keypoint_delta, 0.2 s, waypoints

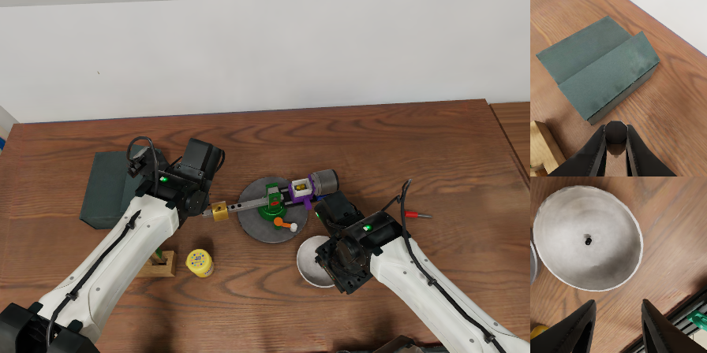R 144 692 144, -7 100 -2, 56 3 -83, 36. L -233 608 314, -57 66 49, 63 -4 78, 15. Camera 819, -1 88 48, 100 1 0

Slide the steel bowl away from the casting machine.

R520513494512502506518499500 L531503483483472511501472536
